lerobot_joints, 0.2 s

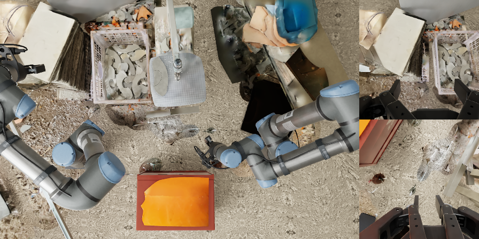R joints 26 -70 -137 -59 74 -10, 45 -171 430, 22 18 -96, 79 54 28, 31. L joints -44 -53 -111 -85 70 39, 371 613 709, 48 1 -88, 4 -100 1, 88. Camera -10 3 1736, 14 -2 -99, -1 -100 2
{"right_j1.pos": 26.2, "right_j2.pos": -70.4, "right_j3.pos": -137.0, "right_j4.pos": -59.1, "right_j5.pos": 74.0, "right_j6.pos": -9.7, "right_grip.pos": 36, "left_j1.pos": -44.0, "left_j2.pos": -52.7, "left_j3.pos": -111.1, "left_j4.pos": -84.6, "left_j5.pos": 70.1, "left_j6.pos": 39.2, "left_grip.pos": 100}

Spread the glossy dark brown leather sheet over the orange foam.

{"right_j1.pos": 11.3, "right_j2.pos": -64.4, "right_j3.pos": -135.1, "right_j4.pos": -68.4, "right_j5.pos": 76.8, "right_j6.pos": -5.9, "right_grip.pos": 36, "left_j1.pos": -44.0, "left_j2.pos": -52.7, "left_j3.pos": -111.1, "left_j4.pos": -84.6, "left_j5.pos": 70.1, "left_j6.pos": 39.2, "left_grip.pos": 100}
